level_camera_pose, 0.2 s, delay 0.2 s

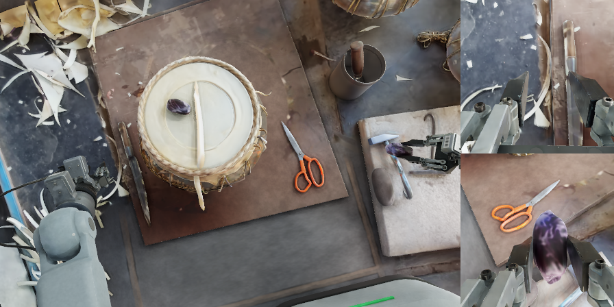R 433 844 143, -70 69 19, 25 -1 97, 32. L -355 889 109, -17 83 53, 95 0 30, 39. Camera 1081, 0 99 16, 100 0 0
R608711286430569519525499597032 L411722277483583553595500530039

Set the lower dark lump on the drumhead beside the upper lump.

R582689286425563520524497597000 L411722277483583553595500530038
